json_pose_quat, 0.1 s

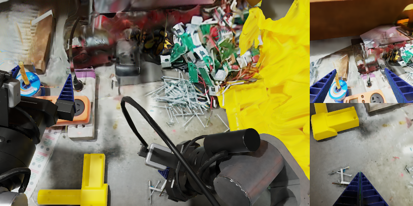R 295 -12 27, 13 56 -82, 97 -24 0, 5. L 445 227 192, 96 -13 -26, -14 -99 -2, 103. Camera 148 -2 835, 35 1 -94, 3 -100 0
{"right": {"position": [0.295, -0.012, 0.027], "rotation": [0.187, -0.751, -0.587, -0.236], "gripper": 0.005}, "left": {"position": [0.445, 0.227, 0.192], "rotation": [0.034, 0.790, -0.059, 0.609], "gripper": 0.103}}

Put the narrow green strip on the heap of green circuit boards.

{"right": {"position": [0.296, -0.011, 0.037], "rotation": [0.187, -0.749, -0.589, -0.240], "gripper": 0.000}}
